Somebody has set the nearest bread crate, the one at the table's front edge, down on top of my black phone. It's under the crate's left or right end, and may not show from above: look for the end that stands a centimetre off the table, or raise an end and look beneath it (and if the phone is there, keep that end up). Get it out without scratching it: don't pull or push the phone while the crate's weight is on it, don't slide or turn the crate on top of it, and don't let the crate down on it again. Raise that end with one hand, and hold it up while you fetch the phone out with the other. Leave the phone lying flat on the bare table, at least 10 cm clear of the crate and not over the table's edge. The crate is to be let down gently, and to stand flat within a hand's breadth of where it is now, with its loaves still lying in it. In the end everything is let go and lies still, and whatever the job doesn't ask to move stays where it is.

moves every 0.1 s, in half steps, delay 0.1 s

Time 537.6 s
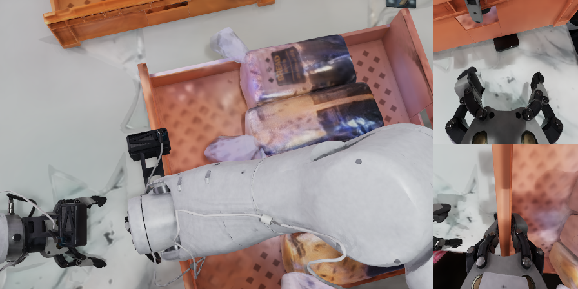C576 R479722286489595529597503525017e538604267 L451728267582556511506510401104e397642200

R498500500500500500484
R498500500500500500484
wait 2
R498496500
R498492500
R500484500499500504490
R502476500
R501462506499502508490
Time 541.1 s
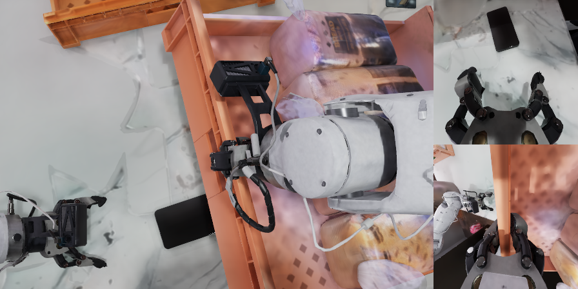C576 R501668290451585518586546522018e594568263 L451728267582556511506510401104e397642200

R495494503
R495494503
R495496503
R498496502
hold
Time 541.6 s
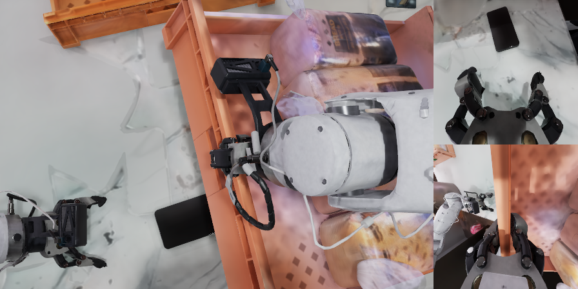C576 R501668290450585518586546521018e594568263 L451728267582556511506510401104e397642200

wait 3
L522504504499500504500
L541508507501500506500
L566508507499500506500
L574510507499500508500
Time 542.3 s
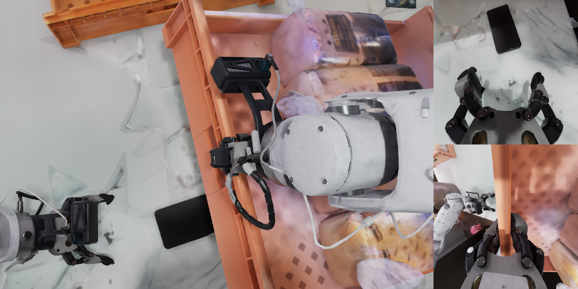C576 R501667291450585519586546522018e594568263 L455730269579560511506511401104e398643200

L570506506499500506500e508506514
L568506506499500508500e509504520
L568512506498502512500
L574506509499502508500
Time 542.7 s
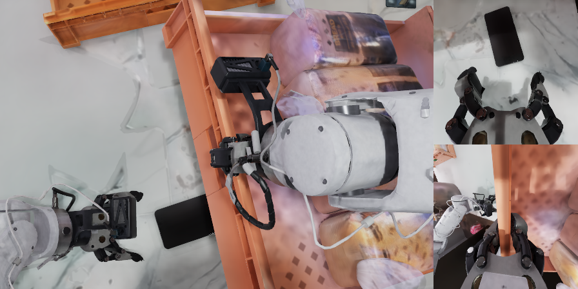C576 R501667291450585519586546522018e594568263 L468733270574566511507510401104e400646201

L566504507499502506500
L552504505499500504500
L542504503500500502500e508500522
L534504504500500502500e504494525
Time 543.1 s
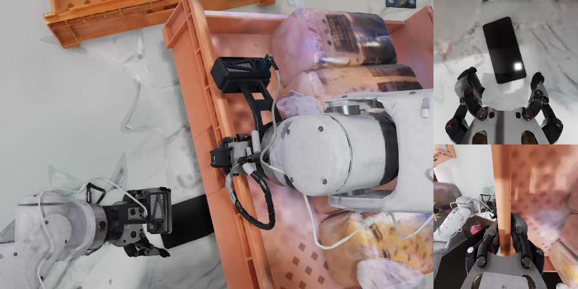C576 R501667291450585519586546522018e594568263 L479734272571569511506509401104e404649204

L524504502501502506500
L518500503
L518500501
L516502503
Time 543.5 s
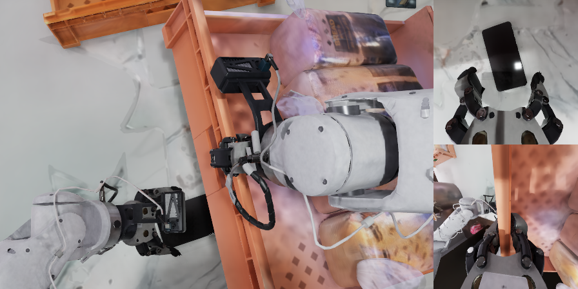C576 R501667290450585519586546522018e594568263 L483735272569571511506510401104e405649207

L518502503500500502500e503494519
L516502503e501492520
L516500503
L512500502
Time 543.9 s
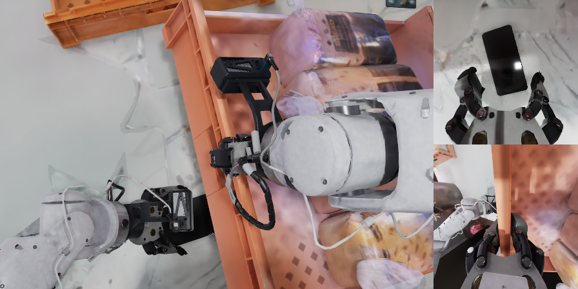C576 R501667290450585519586546522018e594568263 L486735272568572511506509401104e406648209

L508500501
hold
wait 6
L504510501
L506520501
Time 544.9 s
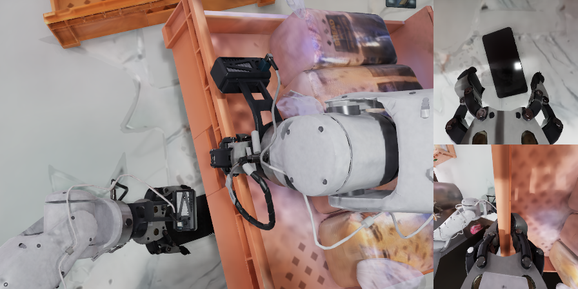C576 R501667290450585519586546522018e594568263 L487736273569572511506510401104e406649210

L504514499
L502514498
L504516499
L507518497e506498513
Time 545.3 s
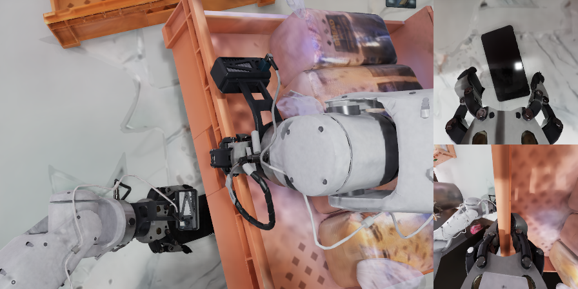C576 R501667290450585519586546522018e594568263 L488738273569572511506510401104e408650211

L505516497e506498515
L500510500
L502508500
L502512500
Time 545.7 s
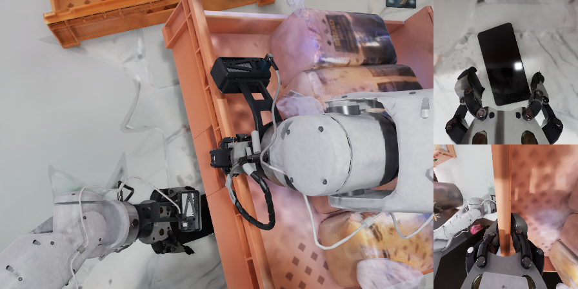C576 R501667290450585519586546522018e594568263 L489741273569572511506510401104e409650213

L502512498
L500506498
hold
hold
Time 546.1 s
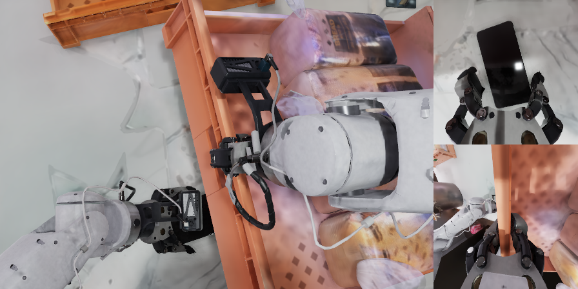C576 R501667290450585519586546522018e594568263 L489742273569572511506510401104e410651213

hold
L500502498498500502474
L500502498498500502474
L500500500500500500483
L498500502500500500490
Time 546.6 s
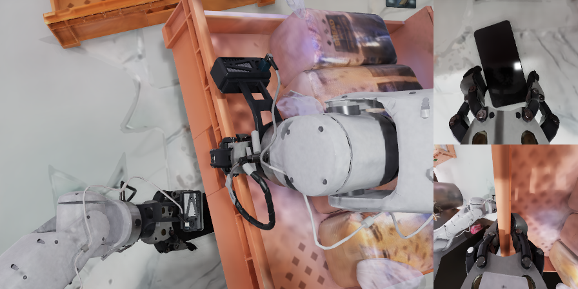C576 R501667290450585519586546522018e594568263 L490743273569572510505509401088e410651213

L498500502500500500490
L498500500500500500490
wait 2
L483500495
L465500492
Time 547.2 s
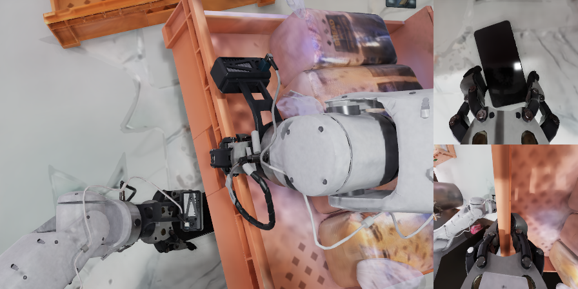C576 R501667290450585519586546522018e594568263 L489743273569572510506509401088e409650213

L444502486
L434502483
L444502484
L444502484
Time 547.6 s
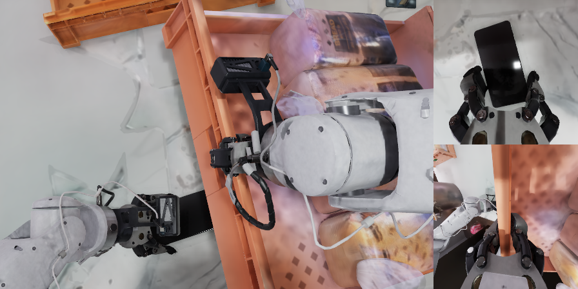C576 R501667290450585519586546522018e594568263 L478742271569572511506510401088e405647210

L436502481
L426502481
L426502483
L424502481
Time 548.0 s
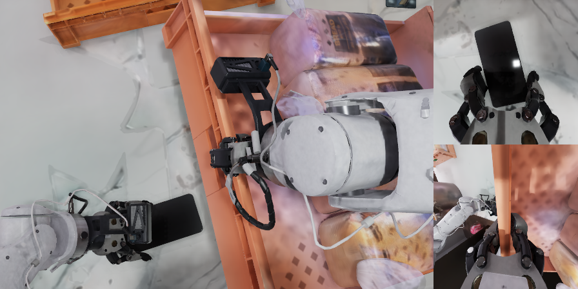C576 R501667290450585519586546522018e594568263 L466742268569571511505510401087e400643207

L424502483
L424504483
L423502485
L423504485
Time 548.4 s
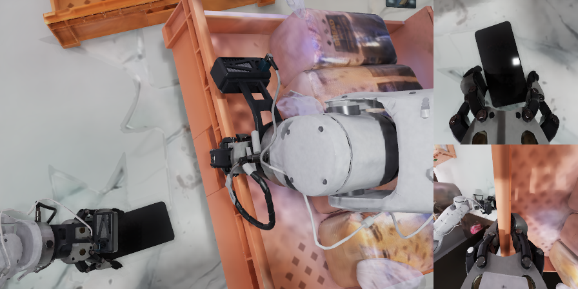C576 R501667290450585519586546522018e594568263 L452742264570571510505509401087e397639204

L423504485
L424504483
L426504483
L449504489
